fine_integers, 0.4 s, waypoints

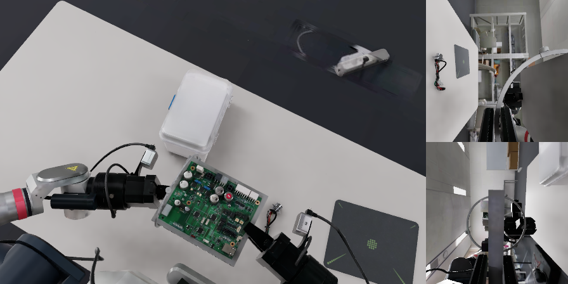R 266 -51 328, 21 98 2, 0 2 -100, 15. L 272 132 247, 46 -89 -2, -1 -2 100, 6. Camera 151 -31 1102, 30 17 -94, 49 -87 0
26639,-5067,32843,-15488,1641,-1614,1536,27222,13239,24684,15573,3676,3916,560

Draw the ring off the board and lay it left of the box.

26657,-5075,32850,-15478,1639,-1616,0,27161,15578,24748,15496,3833,3898,0
